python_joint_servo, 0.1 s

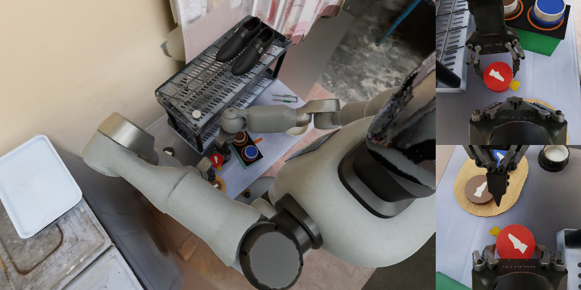R joints -42 77 -31 76 -31 -25 -65, 332 71 13, -10 36 -93, 96 27 0, 71. L joints 155 69 -38 -106 -78 -14 -11, 289 125 67, 7 -44 -90, -99 -16 0, 0. Camera 88 256 1091, 27 -21 -94, -62 -79 0
right.servo_j([-0.733, 1.338, -0.533, 1.319, -0.550, -0.439, -1.135])
right.gripper.move(0.071)
left.servo_j([2.701, 1.203, -0.655, -1.846, -1.364, -0.247, -0.200])
left.gripper.move(0.000)

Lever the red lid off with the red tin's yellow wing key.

right.gripper.move(0.058)
left.servo_j([2.694, 1.199, -0.649, -1.853, -1.363, -0.247, -0.199])
